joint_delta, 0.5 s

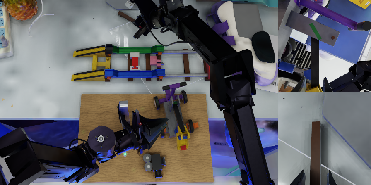R joints 19 147 123 -20 -25 -23, 591 -25 24, 46 59 -67, 79 -61 0, 22. L joints -60 104 28 69 6 -110, 211 -80 104, 42 -90 -12, 40 6 92, 19. Camera -5 -2 855, 37 -2 -93, -4 -100 1

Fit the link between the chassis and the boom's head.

R499495499510484499501 L500500500500500500499
